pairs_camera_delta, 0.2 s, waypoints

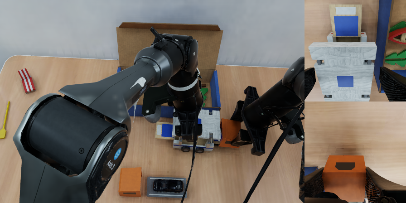R 201 73 676, -31 51 80, -9 83 -56, 53. L 90 42 655, 23 56 79, 8 -82 56, 92. Camera 655, 0 -56 -83

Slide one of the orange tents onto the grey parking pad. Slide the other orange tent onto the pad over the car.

R: position x=+0 y=+0 z=+0 rotation rx=-0.1 ry=-0.1 rz=+0.0 grip=-41 | L: position x=+3 y=+5 z=+3 rotation rx=+0.1 ry=+1.0 rz=+0.1 grip=+1
